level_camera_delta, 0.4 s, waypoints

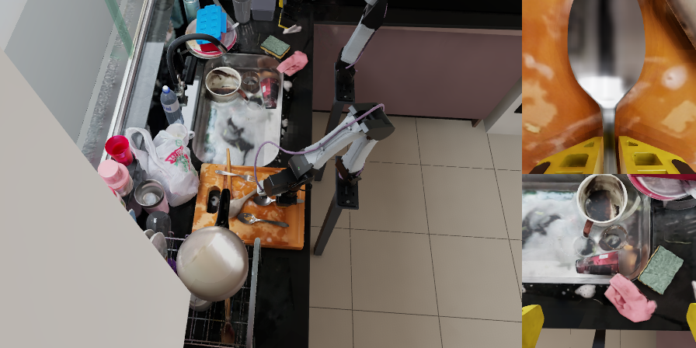R 75 1070 1179, -46 89 2, 4 -1 100, 94. L 68 1332 571, -24 97 0, -1 0 100, 10. Camera 1379, 0 89 45, 100 0 0

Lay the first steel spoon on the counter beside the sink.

L502482502500500500490
